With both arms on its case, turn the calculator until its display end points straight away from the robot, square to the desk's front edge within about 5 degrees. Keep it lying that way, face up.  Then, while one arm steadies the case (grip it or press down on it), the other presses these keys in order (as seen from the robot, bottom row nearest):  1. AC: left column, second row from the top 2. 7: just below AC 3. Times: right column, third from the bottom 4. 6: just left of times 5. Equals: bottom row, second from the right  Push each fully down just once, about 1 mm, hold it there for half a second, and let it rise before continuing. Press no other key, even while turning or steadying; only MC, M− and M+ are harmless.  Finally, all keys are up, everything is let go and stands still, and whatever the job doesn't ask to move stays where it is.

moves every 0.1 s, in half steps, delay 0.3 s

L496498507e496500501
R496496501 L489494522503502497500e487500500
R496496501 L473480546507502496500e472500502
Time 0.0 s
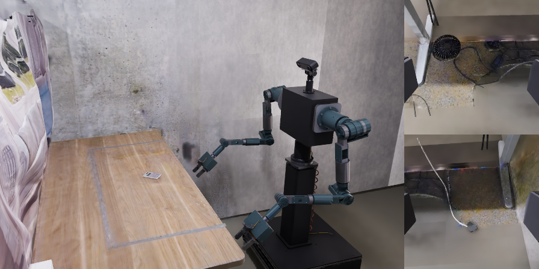C520 R490779808430568478472502596080e622733851 L546775612428566479471499596080e682733647 E500532

L460464569509502497500e459500504
L452448590509504497500e446498504
L450434602510506495500e436496503
L450418614510506495500e425492506
L455404620510506495500e418486508
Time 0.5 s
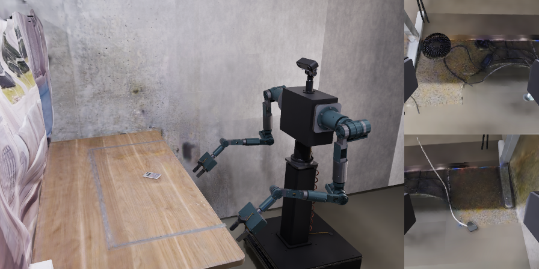C520 R490779808430568478472502596080e622733851 L539769624429569484472493596080e674733648 E500532

L467396622506506494500e414480509
L481390617502504494500e414476509
L493384613501504496500e413470511
L508382605497504497500e414464513
L520384592494500498500e416460514
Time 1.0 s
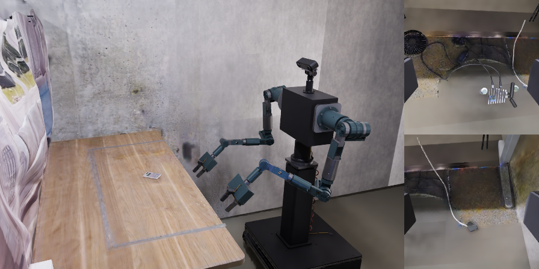C520 R490779808430568478472502596080e622733851 L528744656433574493475487596080e653729650 E500532

L529388582492500500500e420456515
L536398567489498501500e429454514
L540410552489496503500e437456514
L540422540490496505500e448460513
L539434531491496503500e456462514
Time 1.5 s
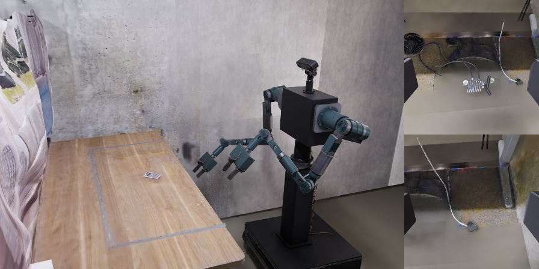C520 R490779808430568478472502596080e622733851 L534714681435576490475491596080e631719653 E500532

L533450521491496503500e465468512
L523464513493498504500e477478508
L512482508e488488505
L504496501e496496501
L501504498
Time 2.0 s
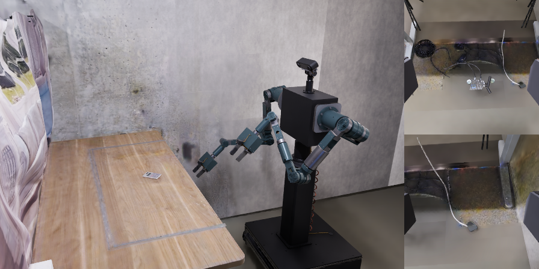C520 R490779808430568478472502596080e622733851 L544695690433572481471499596080e618709656 E500532

L501504498
L501504498
L501506498
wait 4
R500498494498500499500e497500497
R497490476493500496500e486500491
R492476451486500490500e469500486
R490462430481500486500e455498478
R489446413478498483500e442496472
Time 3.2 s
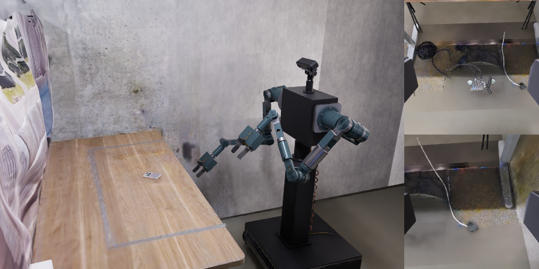C520 R489778807430568477472503596080e621733850 L545693691433571480471499596080e617707657 E500532

R494432396477496480500e431492466
R500414385475494478500e422486461
R509402381477492474500e414478459
R520386381479490473500e407470455
R536378388482488471500e407462455
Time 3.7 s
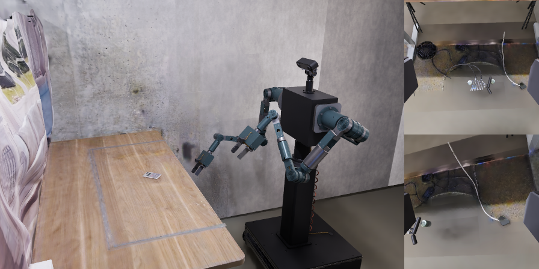C520 R489766785444574463474526593080e607731844 L545693691433571480471499596080e616707657 E500532

R546368399487486473500e406454452
R558366413494484473500e406446452
R567368431499484475500e410438454
R572376451505484476500e419434456
R575382468510484480500e424430460
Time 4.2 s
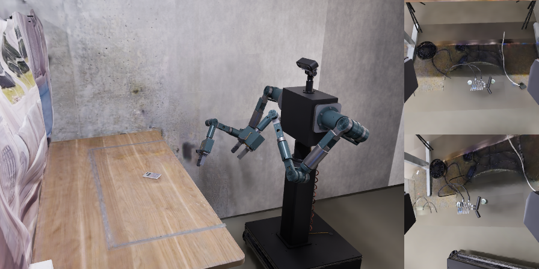C520 R499735756471579446476548584080e583722832 L545693691433571480471499596080e616707657 E500532

R571394486515488484500e433430465
R566406502518490489500e443432468
R559418512519492493500e454438473
R549434517518494495500e463446478
R536448517514496496500e472454483
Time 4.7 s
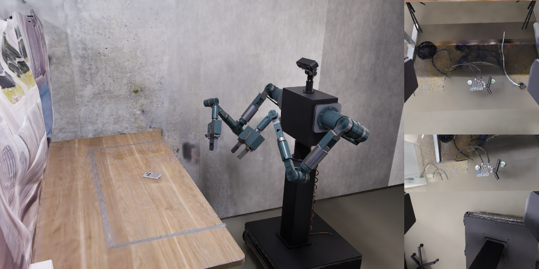C520 R519705747496588452475546586080e563705822 L545693691433571480471499596080e616707657 E500532

R525462514511496499500e481466488
R514480509506498500500e488480492
R504492501e495492496
hold
hold
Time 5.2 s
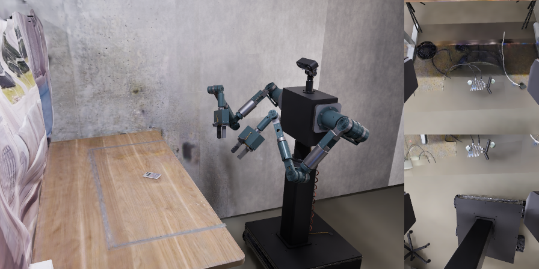C520 R530690751501593464473535590080e555693817 L545693691433571480471499596080e616707657 E500532

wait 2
B505500499
B510500499
B515499500
B518499500
B519499500
B519499500
B519499500
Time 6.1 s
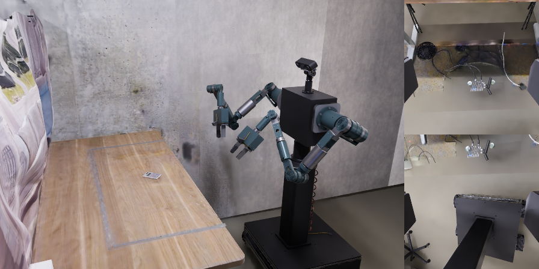C520 R529690751501594465473534590080e553692816 L543693690433571480471499596080e614707656 E500532

B519498500
B520498500
B520498500
B520498500
B519498500
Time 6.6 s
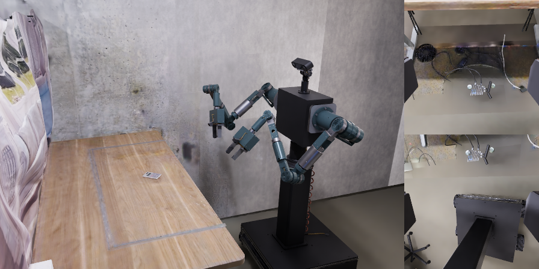C520 R523690749502594465473534590080e547692815 L537693688433571480471499596080e609707655 E500532

B519498500
B519499500
B519499500
B519499500
B519498500
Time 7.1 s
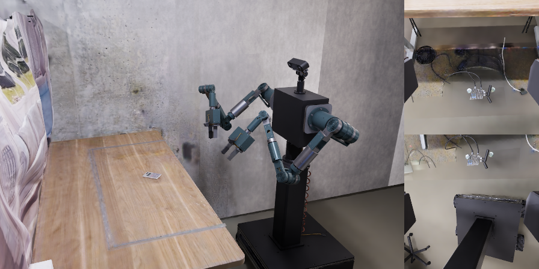C520 R516690748502594465473534590080e540692813 L531693687433571480471499596080e602707653 E500532

B519498500
B519498500
B519498500
B519498500
B519498500
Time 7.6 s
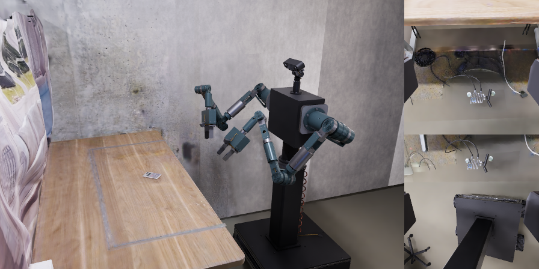C520 R510690746502594465473534590080e535692812 L525693685433571480471499596080e596707652 E500532

B520498500
B520499500
B520499500
B519499500
B519498500
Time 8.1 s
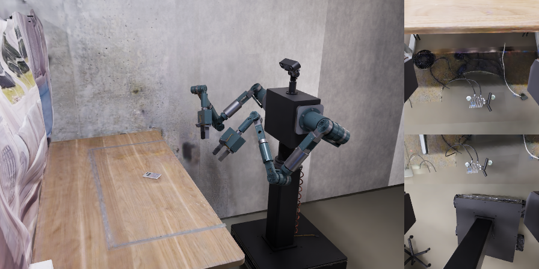C520 R504690745502594465473534590080e528692810 L519693684433571480471499596080e590707650 E500532

B519498500
B519498500
B519498500
B519498500
B519498500
